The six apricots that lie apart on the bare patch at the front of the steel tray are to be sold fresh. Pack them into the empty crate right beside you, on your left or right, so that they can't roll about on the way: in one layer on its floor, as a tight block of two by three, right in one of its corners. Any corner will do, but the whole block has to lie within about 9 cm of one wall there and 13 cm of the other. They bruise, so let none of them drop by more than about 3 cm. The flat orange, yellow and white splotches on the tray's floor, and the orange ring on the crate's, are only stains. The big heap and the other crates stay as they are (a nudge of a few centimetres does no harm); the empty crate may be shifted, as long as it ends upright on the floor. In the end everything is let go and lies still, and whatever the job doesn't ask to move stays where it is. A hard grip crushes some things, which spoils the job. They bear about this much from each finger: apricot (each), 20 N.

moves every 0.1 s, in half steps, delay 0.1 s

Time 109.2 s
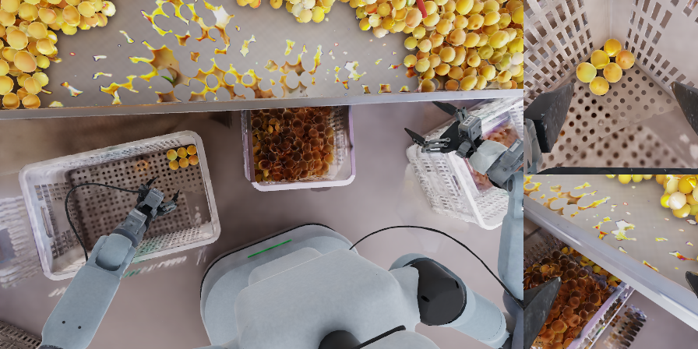C599 R628699288446560559573499568102e673668154 L464780242538573556585497447079e414657143

hold
hold
hold
hold
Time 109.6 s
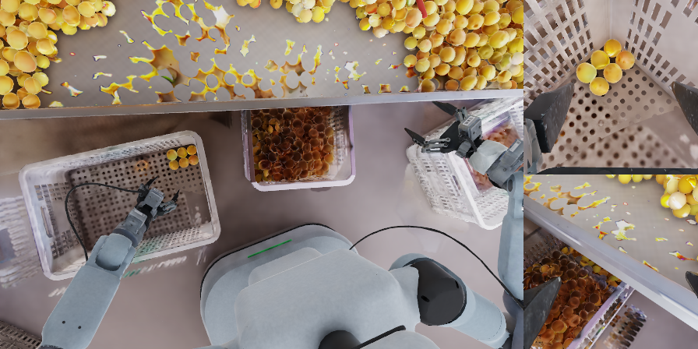C599 R628699288446560559573499568102e673668154 L464780242538573557585497447079e414657143

hold
hold
hold
hold
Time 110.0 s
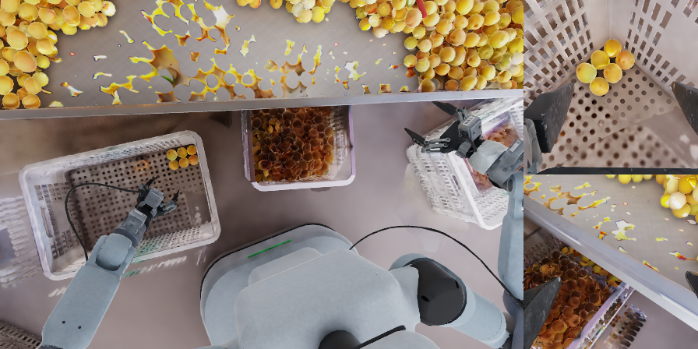C599 R628699288446560559573499568102e673668154 L464780242538573557585497447079e414657143

done
